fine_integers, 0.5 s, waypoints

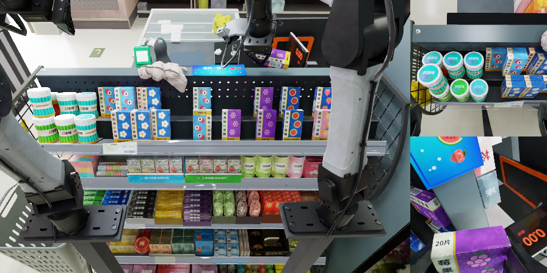R 387 -166 205, 32 -24 -91, 89 -26 38, 52. L 275 323 325, 50 0 -87, -1 -100 -1, 98. Camera -279 4 551, 71 -2 -70, -2 -100 0
38661,-16608,20547,22109,16134,1698,5220,27464,32338,32462,-30303,180,-8121,9820

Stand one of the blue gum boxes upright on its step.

37114,-11866,21942,25598,5668,8960,4518,27455,32334,32485,-30302,180,-8133,9820
